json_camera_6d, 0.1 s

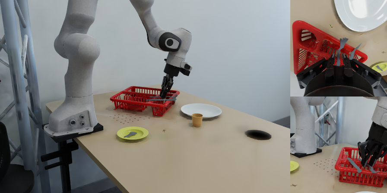R 92 -12 1409, -32 92 22, 12 27 -96, 27. Camera 480, 0 -96 -29
{"arm": {"position": [0.092, -0.012, 1.409], "rotation": [0.941, 0.277, 0.193, 0.116, 0.272, -0.955], "gripper": 0.027}}

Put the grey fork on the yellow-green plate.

{"arm": {"position": [0.095, -0.008, 1.412], "rotation": [0.944, 0.265, 0.196, 0.117, 0.287, -0.951], "gripper": 0.000}}
